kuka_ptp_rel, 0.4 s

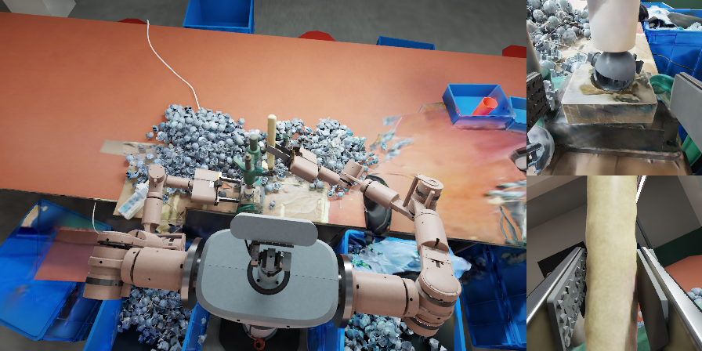R joints -30 76 2 -59 30 -51 66, 494 34 333, 17 91 39, 91 1 -42, 29. L joints -102 -91 83 -85 -73 93 83, 427 162 75, 8 -97 -25, -100 -9 1, 82. Camera -146 12 1259, 49 3 -87, 11 -99 2

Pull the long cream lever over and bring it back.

R: PTP_REL {A1 -0.49, A2 0.21, A3 1.36, A4 0.42, A5 -4.14, A6 -3.55, A7 -7.08}
R: GRIP(18.3)
L: GRIP(82.0)
